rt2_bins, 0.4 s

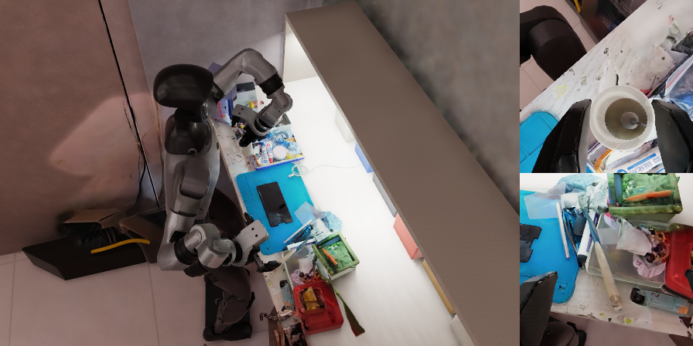R 172 -273 153, 74 32 -59, 39 -92 0, 81. L 134 155 90, -45 27 -85, 51 86 0, 37. Camera 101 -850 1196, 5 62 -78, 100 -8 0

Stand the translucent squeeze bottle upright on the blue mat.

0 128 128 128 128 128 128 0 142 112 129 126 122 184 173
